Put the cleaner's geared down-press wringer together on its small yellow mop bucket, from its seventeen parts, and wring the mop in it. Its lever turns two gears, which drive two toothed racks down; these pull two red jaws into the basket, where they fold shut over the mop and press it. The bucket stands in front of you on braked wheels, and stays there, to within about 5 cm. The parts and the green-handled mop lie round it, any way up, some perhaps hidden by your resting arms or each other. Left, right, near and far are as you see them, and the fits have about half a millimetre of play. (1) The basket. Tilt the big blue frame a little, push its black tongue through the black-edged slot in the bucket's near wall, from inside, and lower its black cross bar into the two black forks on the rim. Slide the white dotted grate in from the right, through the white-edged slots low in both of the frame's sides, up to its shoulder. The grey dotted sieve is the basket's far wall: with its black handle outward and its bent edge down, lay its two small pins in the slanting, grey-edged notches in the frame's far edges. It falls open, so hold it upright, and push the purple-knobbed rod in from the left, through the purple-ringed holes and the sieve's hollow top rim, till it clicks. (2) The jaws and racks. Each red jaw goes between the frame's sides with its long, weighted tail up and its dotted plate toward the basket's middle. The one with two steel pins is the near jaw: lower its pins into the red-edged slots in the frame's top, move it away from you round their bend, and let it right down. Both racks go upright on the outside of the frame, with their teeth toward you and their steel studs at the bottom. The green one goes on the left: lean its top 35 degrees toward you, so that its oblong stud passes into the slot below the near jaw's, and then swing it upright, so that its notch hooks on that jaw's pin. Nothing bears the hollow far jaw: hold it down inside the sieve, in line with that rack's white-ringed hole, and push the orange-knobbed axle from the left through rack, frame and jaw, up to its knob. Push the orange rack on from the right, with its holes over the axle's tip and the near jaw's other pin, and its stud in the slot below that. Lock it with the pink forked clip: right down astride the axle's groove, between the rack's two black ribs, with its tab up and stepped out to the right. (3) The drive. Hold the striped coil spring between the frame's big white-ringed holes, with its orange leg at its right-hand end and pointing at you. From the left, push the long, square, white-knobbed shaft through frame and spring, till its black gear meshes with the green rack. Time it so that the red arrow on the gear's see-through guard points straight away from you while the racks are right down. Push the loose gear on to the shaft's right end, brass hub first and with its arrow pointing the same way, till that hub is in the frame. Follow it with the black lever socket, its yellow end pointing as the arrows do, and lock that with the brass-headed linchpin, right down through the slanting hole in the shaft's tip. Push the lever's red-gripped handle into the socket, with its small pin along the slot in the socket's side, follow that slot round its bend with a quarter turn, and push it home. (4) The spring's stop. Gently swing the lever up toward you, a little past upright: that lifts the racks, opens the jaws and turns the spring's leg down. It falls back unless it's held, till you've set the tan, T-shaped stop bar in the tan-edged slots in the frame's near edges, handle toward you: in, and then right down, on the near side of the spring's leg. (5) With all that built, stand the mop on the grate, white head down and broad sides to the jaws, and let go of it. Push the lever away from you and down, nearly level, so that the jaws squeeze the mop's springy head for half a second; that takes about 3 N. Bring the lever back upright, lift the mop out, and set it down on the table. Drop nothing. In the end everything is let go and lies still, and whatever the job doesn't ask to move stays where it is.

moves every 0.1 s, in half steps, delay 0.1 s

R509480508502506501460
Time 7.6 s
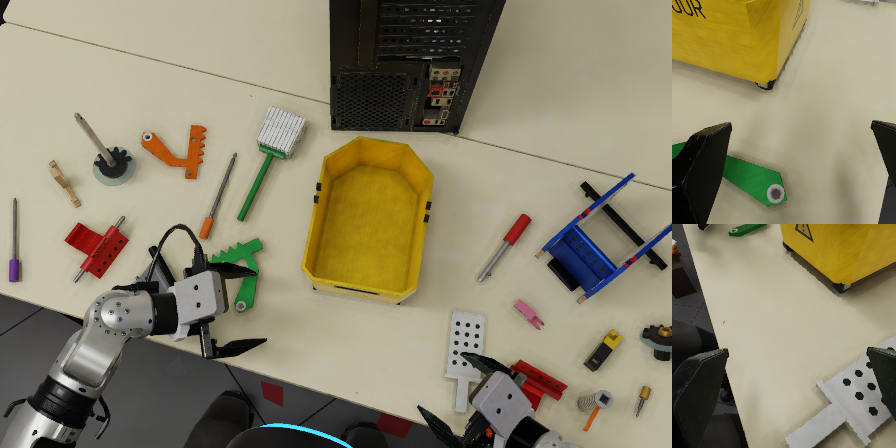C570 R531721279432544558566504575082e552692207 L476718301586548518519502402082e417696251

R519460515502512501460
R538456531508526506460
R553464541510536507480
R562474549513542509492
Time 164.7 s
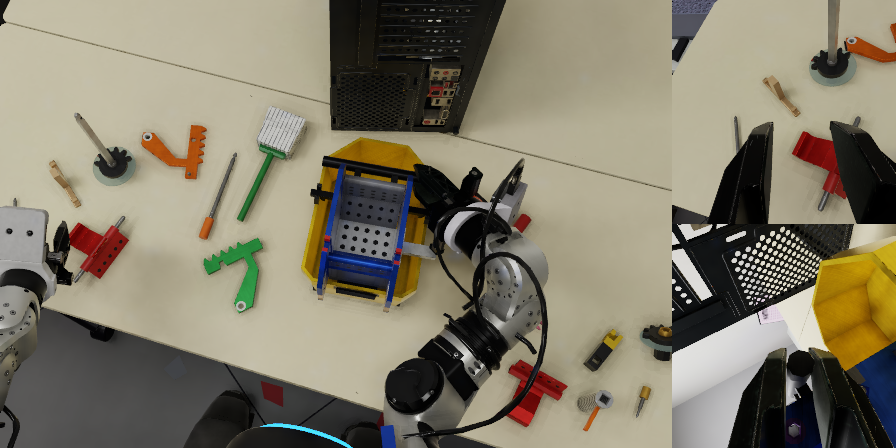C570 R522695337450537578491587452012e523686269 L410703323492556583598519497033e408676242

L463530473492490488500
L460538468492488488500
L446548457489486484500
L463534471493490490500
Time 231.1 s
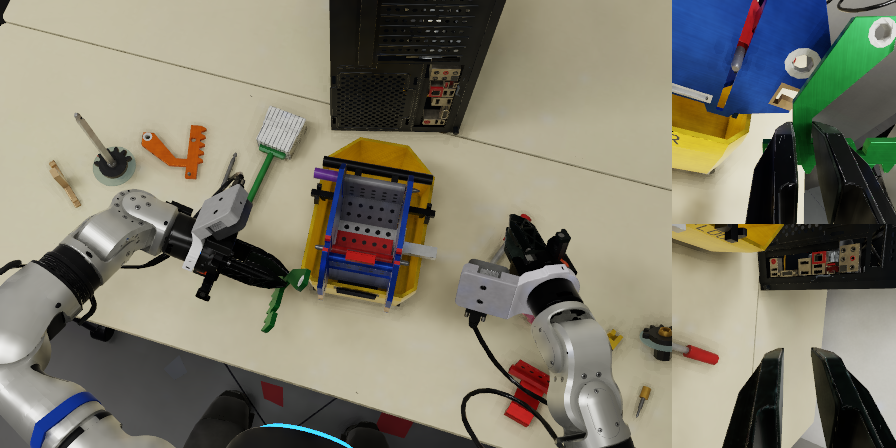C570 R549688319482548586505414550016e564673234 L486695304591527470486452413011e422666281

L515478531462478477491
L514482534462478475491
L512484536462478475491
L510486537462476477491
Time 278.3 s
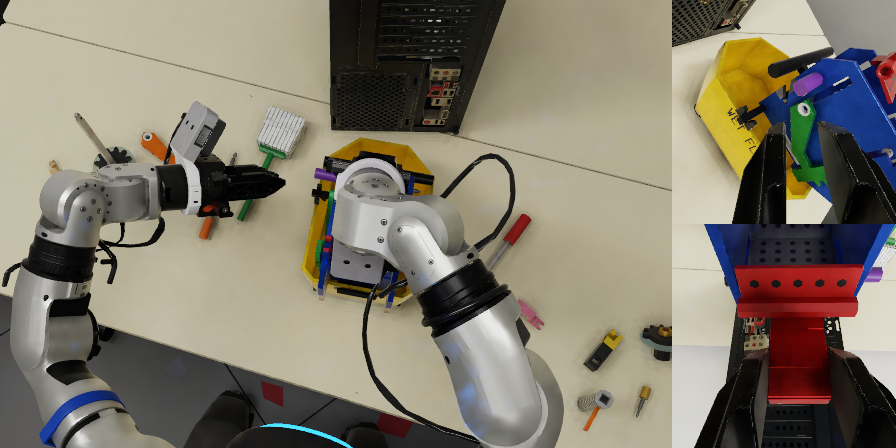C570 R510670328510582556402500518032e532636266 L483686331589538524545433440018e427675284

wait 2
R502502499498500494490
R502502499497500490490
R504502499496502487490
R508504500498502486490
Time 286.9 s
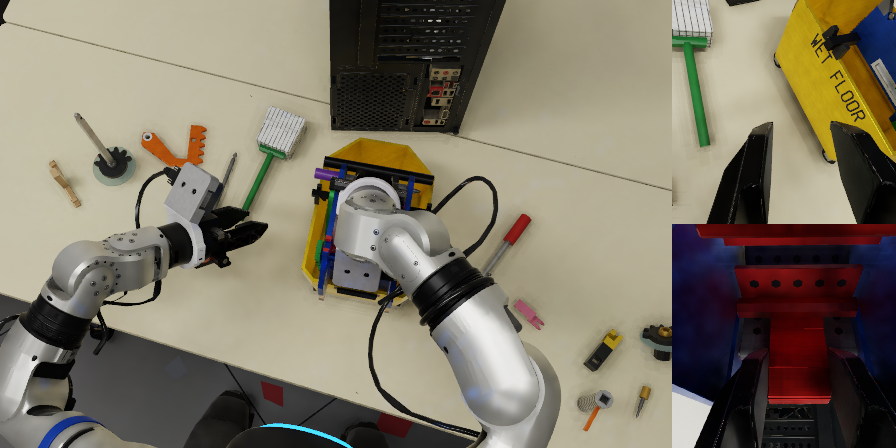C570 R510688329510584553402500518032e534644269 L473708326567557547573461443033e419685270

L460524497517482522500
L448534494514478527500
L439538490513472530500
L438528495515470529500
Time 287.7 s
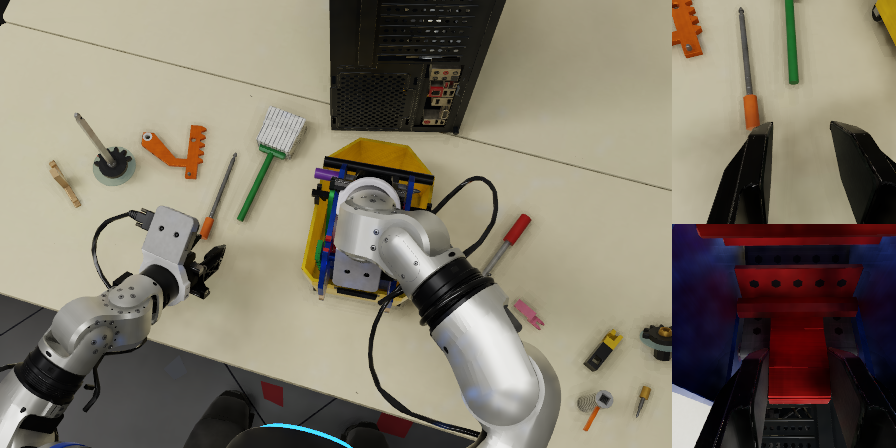C570 R510688329510584553402500518032e534644269 L458719323536566566591490461033e415689258

L471508502506486513500
L483512505505492509500
L490518507504496505500
L491524505502496506500
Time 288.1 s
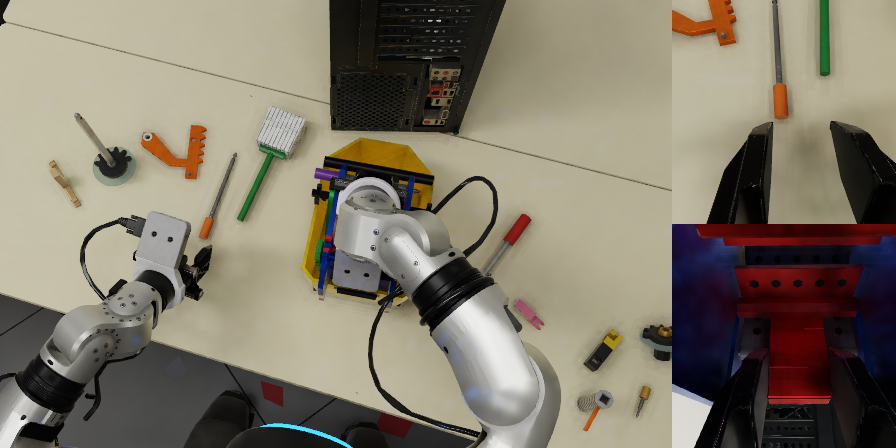C570 R510688329510584553402500518032e534644269 L454721323527566570595496468033e415690257

L491522505499496504500
L491520505501496504500
L491520505
L491520505502496506500
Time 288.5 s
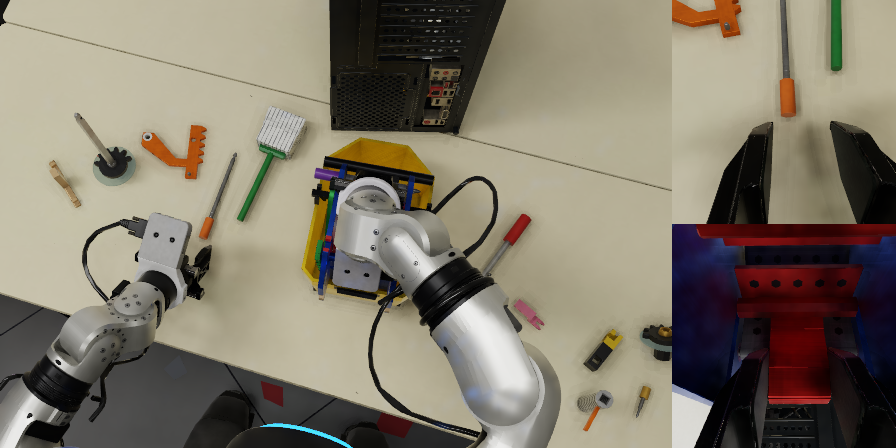C570 R510688329510584553402500518032e534644269 L453724324525566571595497470033e416692257

L492516502
L494510502
L494506500
L496504499
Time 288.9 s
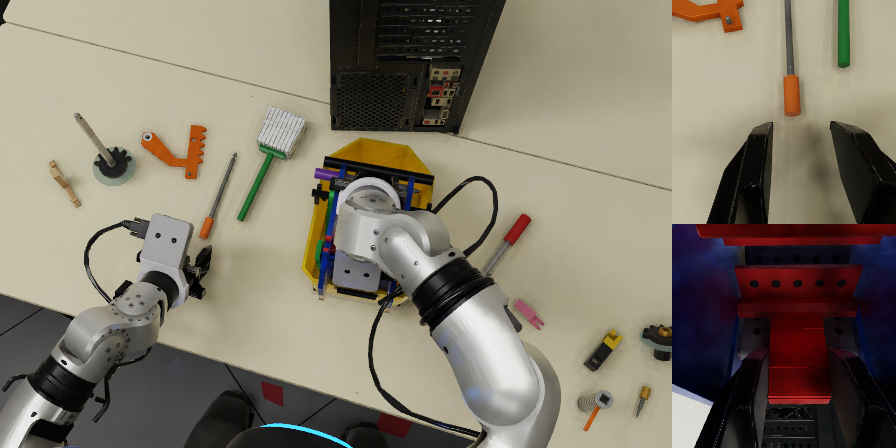C570 R510688329510584553402500518032e534644269 L452726325523567571596498471033e417693257

L496504499
L496504499
L496504499
hold
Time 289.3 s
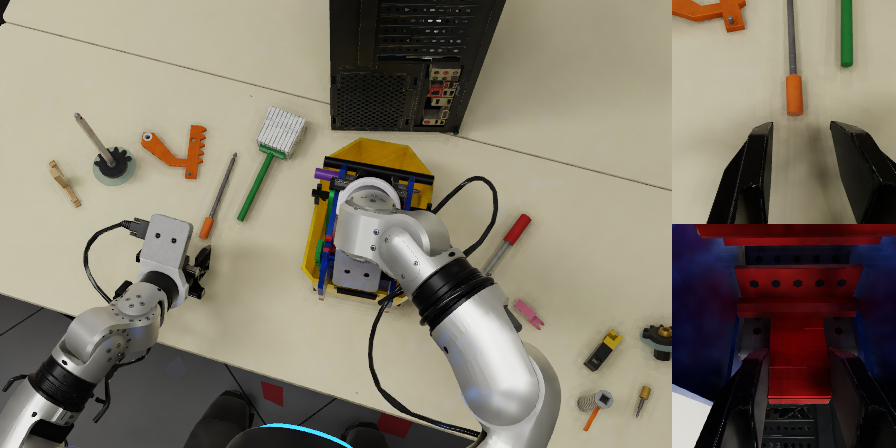C570 R510688329510584553402500518032e534644269 L452726325522566571596499471033e417693257

hold
hold
hold
L503510512
L507520523
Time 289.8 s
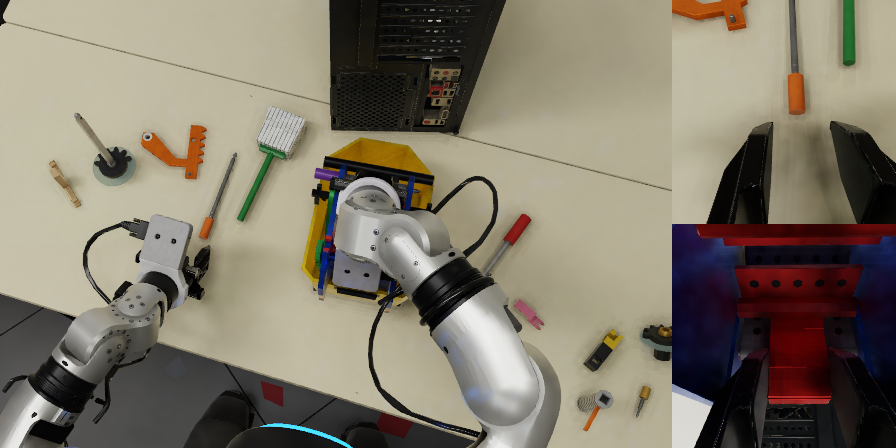C570 R510688329510584553402500518032e534644269 L452726325522567571596500471033e417693257

L508524527
L503520518
L502516514
L504510513
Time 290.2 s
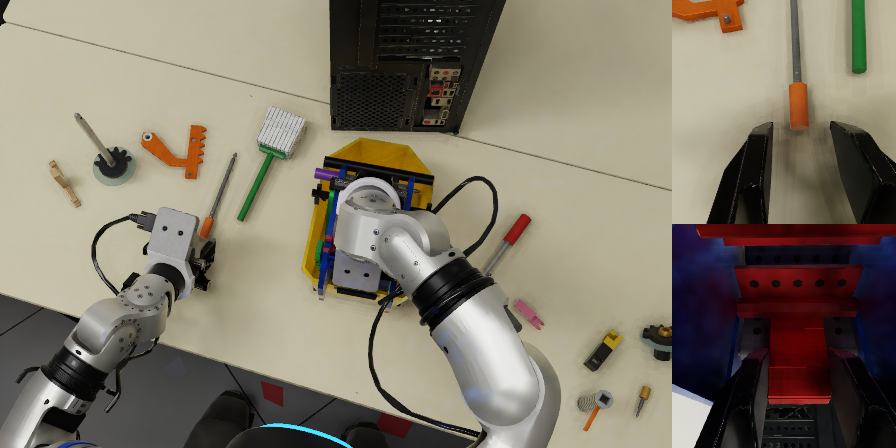C570 R510688329510584553402500518032e534644269 L453730329522567571596499471033e419695259

L504510515
L504510515
L503506512
L503506512
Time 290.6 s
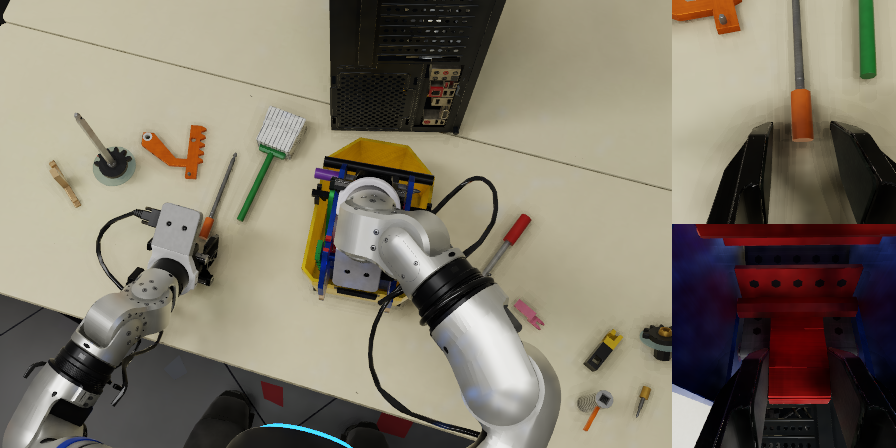C570 R510688329510584553402500518032e534644269 L453732331521567571596500472033e420695261

L505506511
L505504511
L502500506
hold
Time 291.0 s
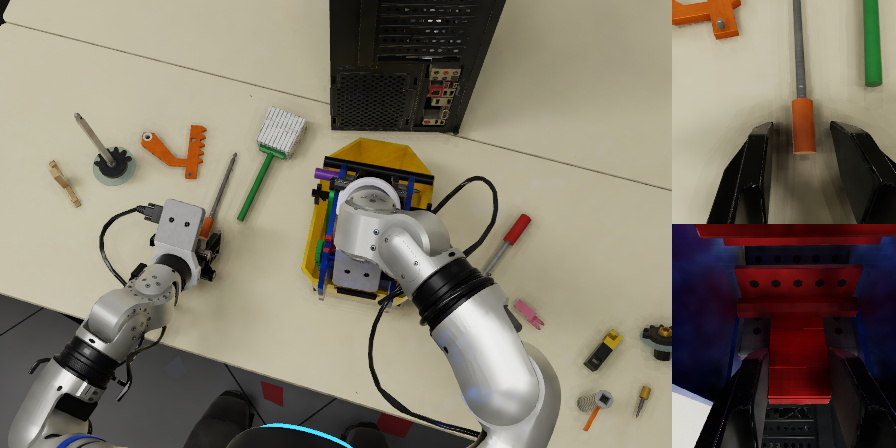C570 R510688329510584553402500518032e534644269 L454733332522566572596499472033e421696262

L502500499500500500467
L502500499500500500467
L500500500500500500482
L500500500500500500490
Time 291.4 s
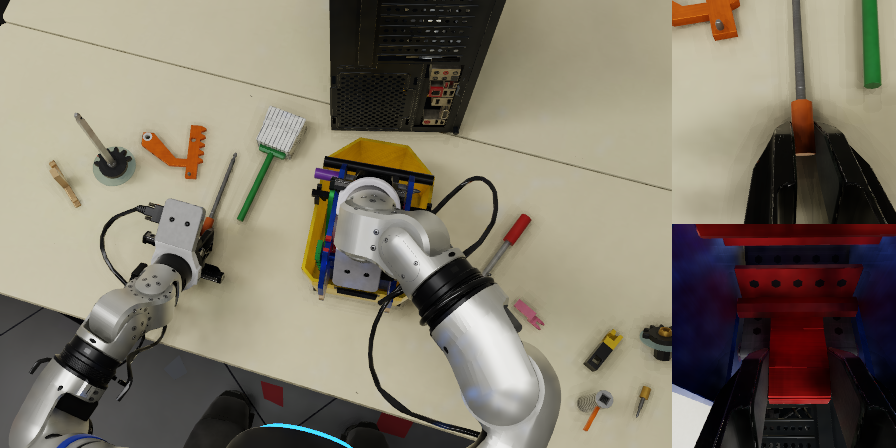C570 R510688329510584553402500518032e534644269 L454733333522566572596499472011e421696262

L500500500500500500490
L500500500500500500490
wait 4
L500470500
L500440500
L507426502507514502490
L512428505516528504490
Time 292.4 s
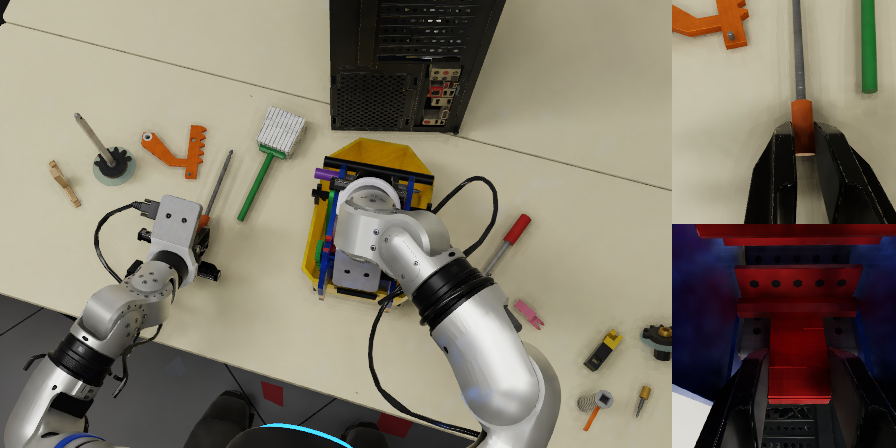C570 R510688329510584553402500518032e534644269 L453728332521567572596501471011e420694263

L512444505521536507490
L512454507523538508490
L512458511526540509490
L512460511526540511490
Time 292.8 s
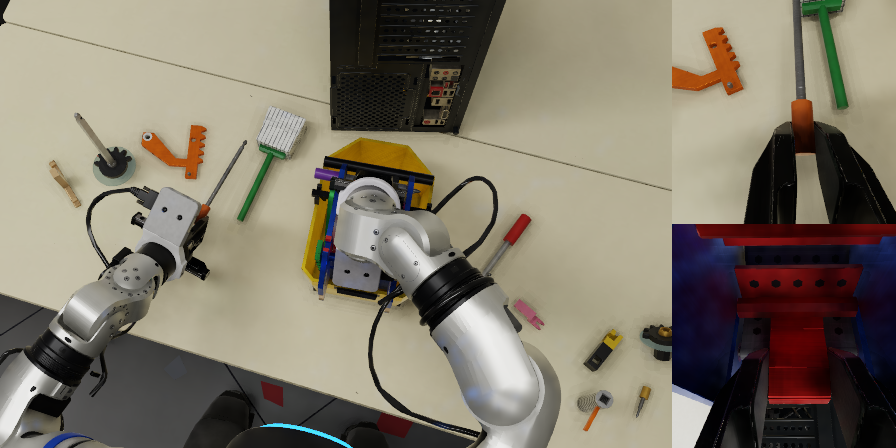C570 R510688329510584553402500518032e534644269 L455720333533561572587509452012e416688263

L511464509526540511490
L507464510526540511490
L507464510526540511490
L505464509526540511490
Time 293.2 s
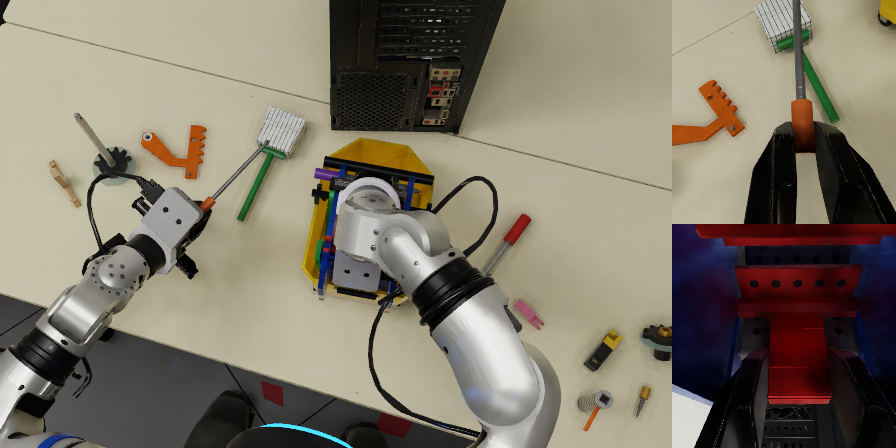C570 R510688329510584553402500518032e534644269 L457714334547554570572522434012e414683262

L505464509526540511490
L505464509527540513490
L505464509525540514490
L505464509525540514490
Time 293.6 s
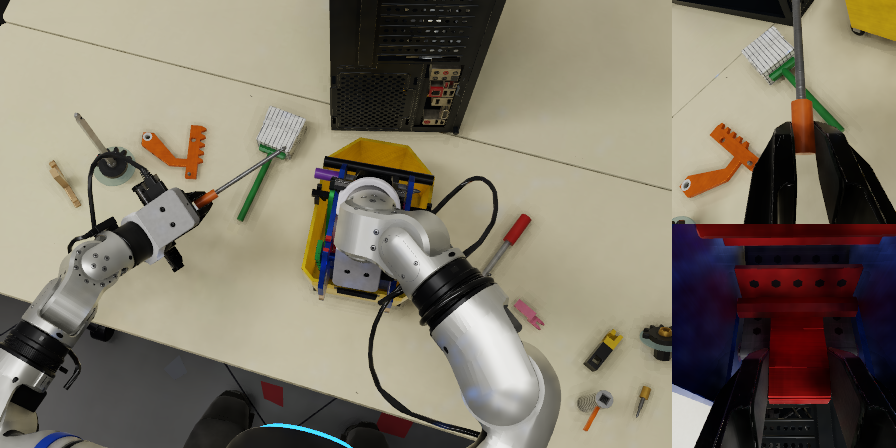C570 R510688329510584553402500518032e534644269 L458709335560548564552536423012e413681263

L502464508524540512490
L502466506526540511490
L504466505526540511490
L504468505524540512490
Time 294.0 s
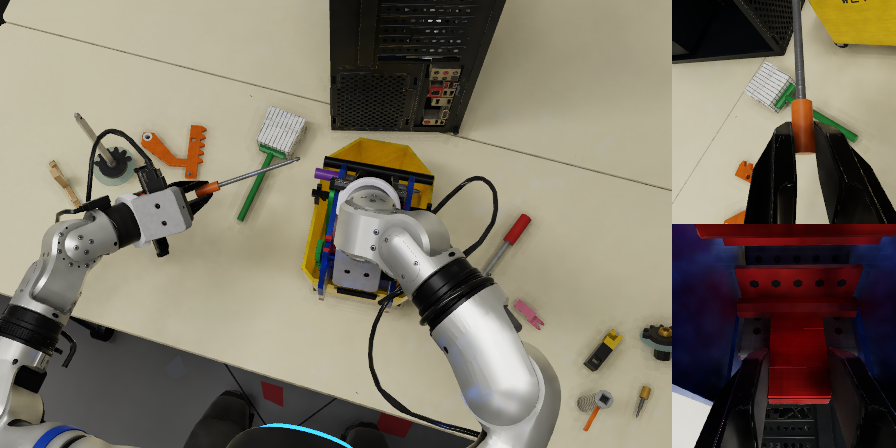C570 R510688329510584553402500518032e534644269 L460704336572545554529551419012e415680267

L504468505524540512490
L501472504522538512490
L502472501522538512490
L502472501522538512490
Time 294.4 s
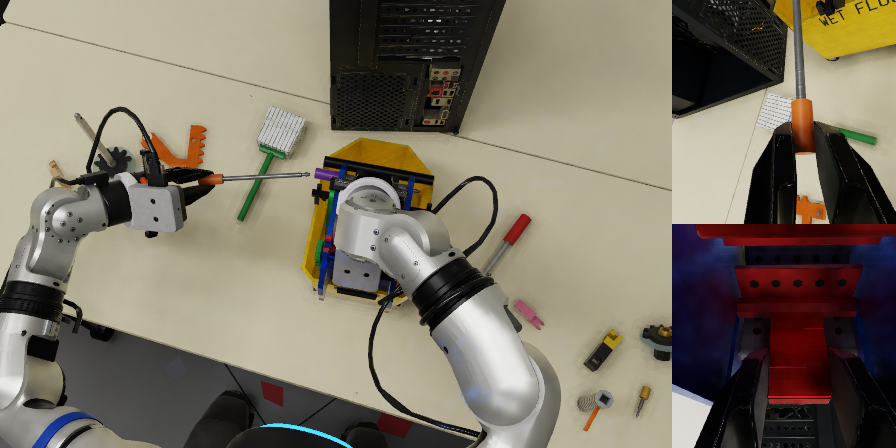C570 R510688329510584553402500518032e534644269 L462698337580544541505563423012e419681273

L506482498517526508490
L507492496509514504490
L511496495505508503490
L518490497504506501490
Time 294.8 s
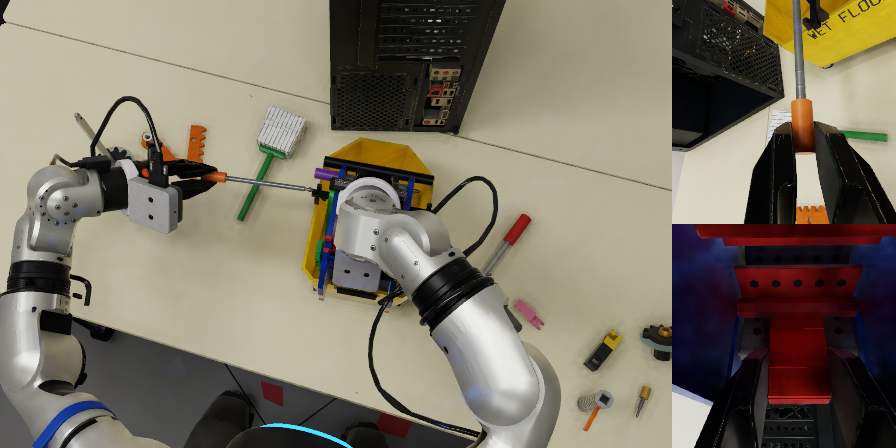C570 R510688329510584553402500518032e534644269 L463697337583545532490569428012e423680278

L520488498504506499490
L520486498504504499490
L513486501
L508486500
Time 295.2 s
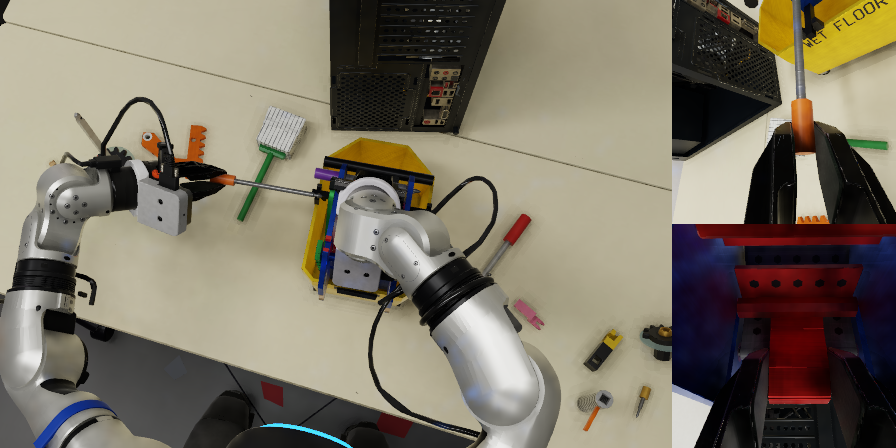C570 R510688329510584553402500518032e534644269 L466697336584546530487569429012e423680279

L501488502
L499488502
L499488502
L499488502
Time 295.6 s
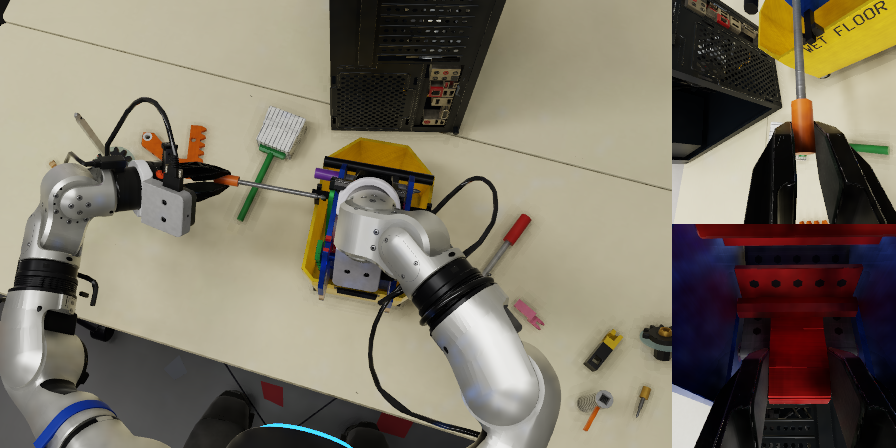C570 R510688329510584553402500518032e534644269 L467696336584546530487570429012e423680279

L501490502
L501492502
L501492502
L501494502
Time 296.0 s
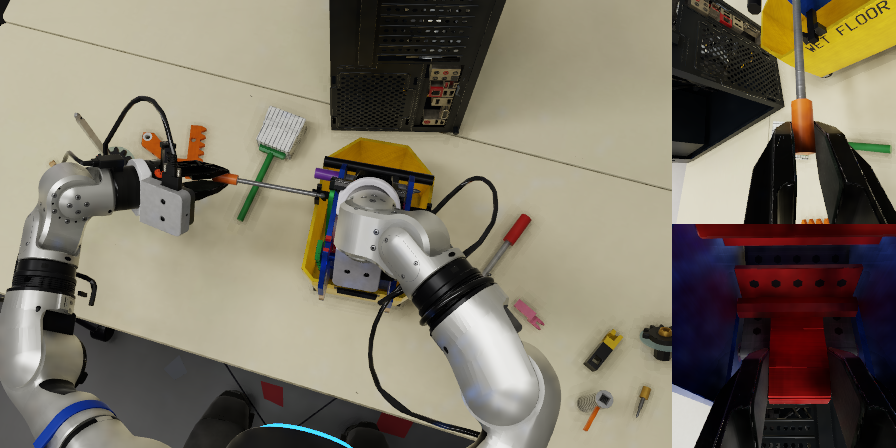C570 R510688329510584553402500518032e534644269 L467695336584546530487570430012e423680279

hold
hold
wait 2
L501498496502500499490
L504498493504500501490
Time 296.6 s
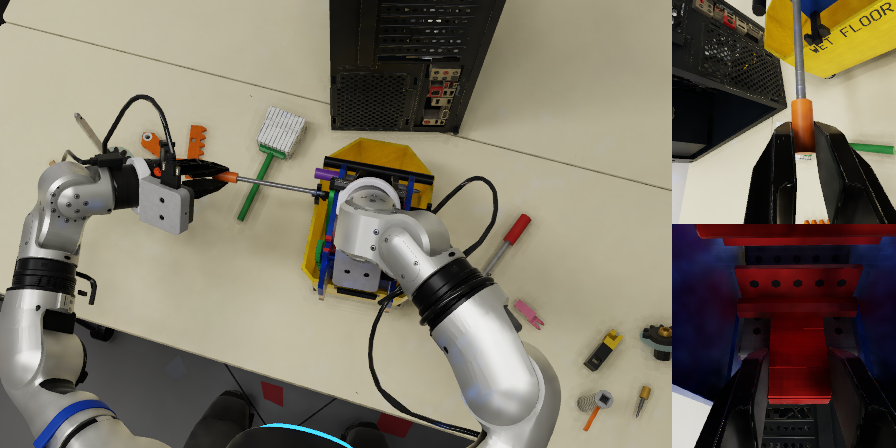C570 R510688329510584553402500518032e534644269 L467695336584545530488571430012e423680279

L504498493
L503496497
L502498499
L504500501
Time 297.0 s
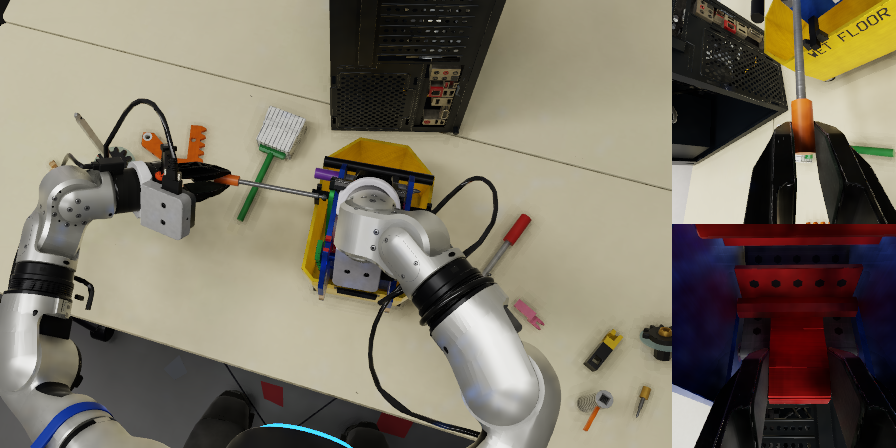C570 R510688329510584553402500518032e534644269 L467694335584544531487572432012e422680278

L506502500
L506504500
L508504498
L508506498
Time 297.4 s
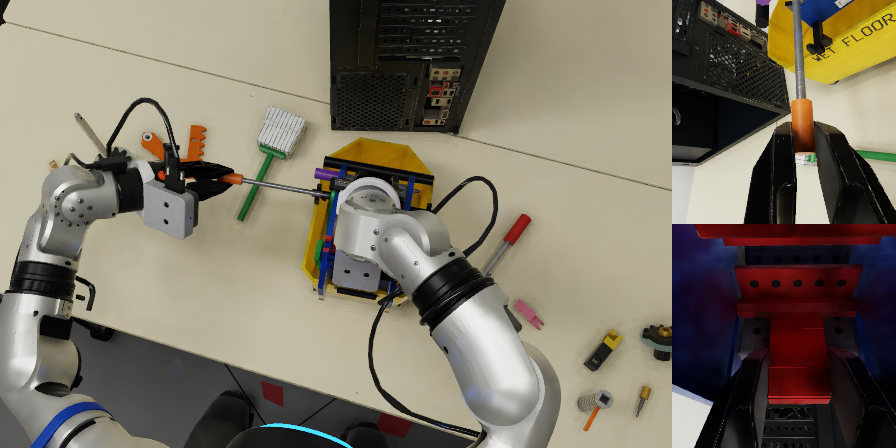C570 R510688329510584553402500518032e534644269 L469694335584544531488572432012e422680278

L508508498
L508506498
L508506498
L507504496
